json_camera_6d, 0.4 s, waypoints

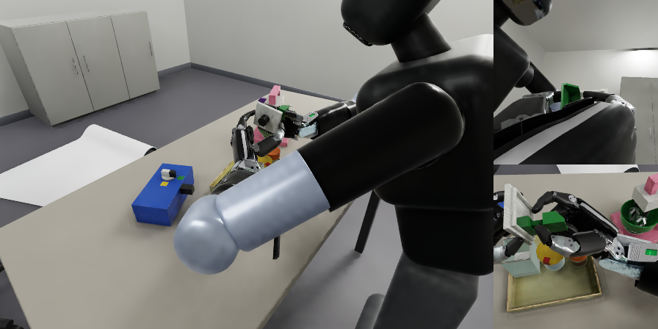R 79 -128 699, -12 -19 -97, -92 -35 18, 20, tips 0 28 142, -8 67 131, -10 40 76, -28 43 76, -45 48 72. L 41 -105 690, 52 -76 40, -86 -45 26, 63, tips -21 -2 143, -11 73 131, 0 49 79, 16 48 69, 34 54 70. Camera 496, 0 -83 -56
{"right": {"position": [0.079, -0.128, 0.699], "rotation": [0.375, -0.918, 0.129, -0.919, -0.349, 0.185], "gripper": 0.020, "thumb": [0.000, 0.028, 0.142], "index": [-0.008, 0.067, 0.131], "middle": [-0.010, 0.040, 0.076], "ring": [-0.028, 0.043, 0.076], "little": [-0.045, 0.048, 0.072]}, "left": {"position": [0.041, -0.105, 0.690], "rotation": [0.014, 0.474, 0.880, -0.856, -0.449, 0.255], "gripper": 0.063, "thumb": [-0.021, -0.002, 0.143], "index": [-0.011, 0.073, 0.131], "middle": [0.000, 0.049, 0.079], "ring": [0.016, 0.048, 0.069], "little": [0.034, 0.054, 0.070]}}

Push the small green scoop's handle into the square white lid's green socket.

{"right": {"position": [0.090, -0.173, 0.700], "rotation": [0.420, -0.907, 0.000, -0.896, -0.415, 0.156], "gripper": 0.026, "thumb": [0.000, 0.029, 0.141], "index": [-0.008, 0.067, 0.131], "middle": [-0.010, 0.040, 0.076], "ring": [-0.028, 0.043, 0.076], "little": [-0.045, 0.048, 0.072]}, "left": {"position": [0.030, -0.095, 0.689], "rotation": [-0.360, 0.529, 0.768, -0.545, -0.788, 0.287], "gripper": 0.019, "thumb": [-0.021, -0.002, 0.143], "index": [-0.011, 0.074, 0.131], "middle": [0.000, 0.049, 0.079], "ring": [0.016, 0.048, 0.069], "little": [0.034, 0.054, 0.070]}}
